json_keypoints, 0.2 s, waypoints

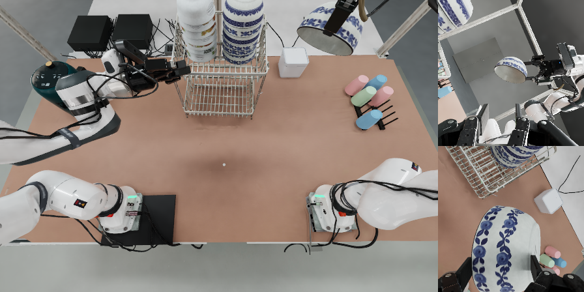R 347 -245 680, 31 -17 -93, 77 -53 35, 76. L 344 124 548, 8 -98 19, -42 14 90, 39. Camera -55 18 936, 36 1 -93, -1 -100 -2
{"right": {"points": [309.3, -225.4, 791.8, 309.8, -220.0, 662.6, 384.2, -270.9, 696.6]}, "left": {"points": [333.8, 241.3, 525.0, 331.3, 127.9, 574.1, 356.3, 119.8, 520.9]}}

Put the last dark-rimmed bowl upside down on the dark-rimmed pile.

{"right": {"points": [331.3, -204.5, 785.1, 365.7, -217.6, 667.4, 410.3, -237.2, 696.2]}, "left": {"points": [332.4, 244.5, 527.1, 329.4, 131.0, 576.3, 354.2, 122.8, 522.5]}}
